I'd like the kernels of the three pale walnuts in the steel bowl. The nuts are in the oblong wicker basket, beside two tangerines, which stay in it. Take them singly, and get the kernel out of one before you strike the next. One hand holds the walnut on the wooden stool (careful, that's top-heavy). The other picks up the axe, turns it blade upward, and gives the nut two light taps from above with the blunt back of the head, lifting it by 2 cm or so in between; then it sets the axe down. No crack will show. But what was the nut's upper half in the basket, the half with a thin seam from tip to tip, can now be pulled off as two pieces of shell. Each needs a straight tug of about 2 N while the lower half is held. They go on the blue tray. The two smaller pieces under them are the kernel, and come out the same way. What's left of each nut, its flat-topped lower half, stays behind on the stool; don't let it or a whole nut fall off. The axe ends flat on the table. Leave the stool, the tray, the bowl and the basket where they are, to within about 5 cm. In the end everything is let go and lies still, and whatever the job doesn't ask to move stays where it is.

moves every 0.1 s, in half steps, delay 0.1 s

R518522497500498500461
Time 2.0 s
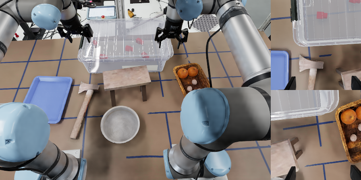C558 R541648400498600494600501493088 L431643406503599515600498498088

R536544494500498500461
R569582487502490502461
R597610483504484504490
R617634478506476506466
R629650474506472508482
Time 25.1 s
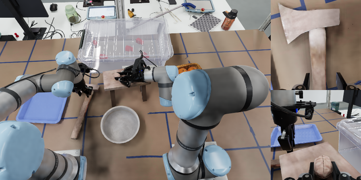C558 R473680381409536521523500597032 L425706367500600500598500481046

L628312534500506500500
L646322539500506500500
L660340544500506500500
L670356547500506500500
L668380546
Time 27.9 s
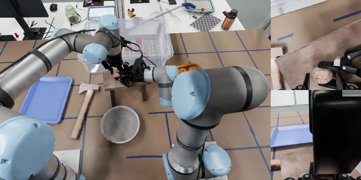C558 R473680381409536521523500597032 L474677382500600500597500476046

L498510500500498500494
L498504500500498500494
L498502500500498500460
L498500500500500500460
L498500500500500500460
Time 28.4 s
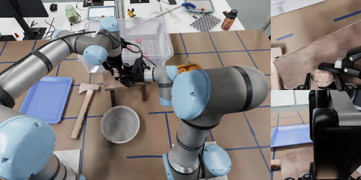C558 R473680381409536521523500597032 L474679382500600500597500477042

L498500500500500500460
L500500498500500500466
L500500498500500500466
L500500498500500500466
hold
L500492500
L500484500
L500460500
L500438500
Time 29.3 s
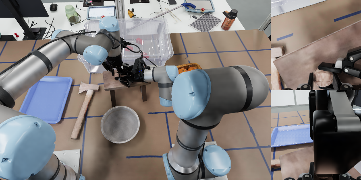C558 R473680381409536521523501597032 L474678382500600500597500477034

L486426499
L474424501
L434448503
L396472507
L355508509
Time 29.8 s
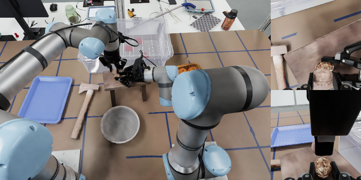C558 R473680381409536521523501597032 L471669382500600500597500477034

L325538509
L307562510
L297578510
L295588510
L295596508
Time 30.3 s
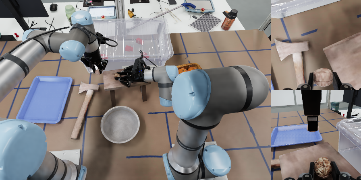C558 R473680381409536522523500597032 L446675384500600500597500477034

L295602508
L297606508
L299610508
L301614508
L305622506
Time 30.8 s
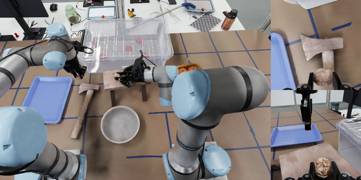C558 R473680381409536522523500597032 L415690386500600500597500477034

L307626506
L316630505
L324634505
L350634504
L374632502
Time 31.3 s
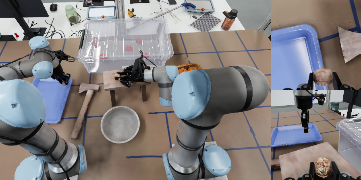C558 R473680381409536522523500597032 L388709387500600500597500477034

L414618500
L446604499
L470580498
L484562497
L490540498
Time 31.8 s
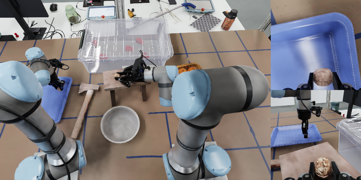C558 R473680381409536521523500597032 L375725388500600500597500477034

L494526498
L496514498
L496508498
L498504498
L498502498
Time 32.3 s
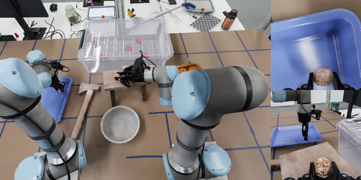C558 R473680381409536521523500597032 L375729388500600500597500477034

hold
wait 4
L498500500500500500514
L498500500500500500513
L500500500500500500513
L500500500500500500513
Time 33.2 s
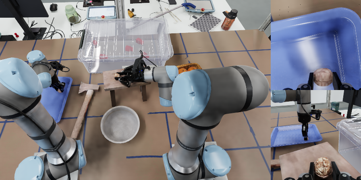C558 R473680381409536521523500597032 L374729387500600500597500477034

L500470500500500500496
L500438500500500500485
L524404499500500500485
L546376500500500500485
L586362498500500500495
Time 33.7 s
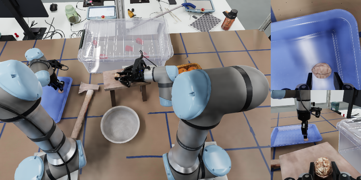C558 R473680381409536521523500597032 L375724387500600499597499477035

L620354496
L647354493
L665356492
L677360491
L683364489
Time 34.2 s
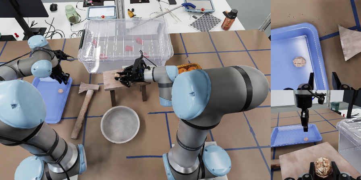C558 R473680381409536521523500597032 L392704386500600499597499477033

L689370489
L693372488
L695378488
L697380488
L699384486
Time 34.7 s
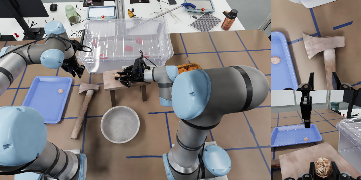C558 R473680381409536521523500597032 L420685385500600499597500477033

L701388486
L703394486
L705402486
L697418486
L687432485
